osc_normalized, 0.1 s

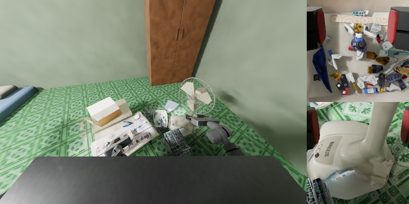R 694 -421 153, 73 -2 -68, -1 -100 2, 106. L 468 328 88, 50 31 -81, 53 -85 0, 88. Base. Camera 134 -1 930, 71 1 -70, 0 -100 -1

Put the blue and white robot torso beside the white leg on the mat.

[0.000, 0.000, 0.000, 0.000, 0.000, 0.000, -1.00, -0.008, -0.002, -0.015, 0.005, 0.001, 0.006, -0.54, 0.000, 0.000, 0.000]
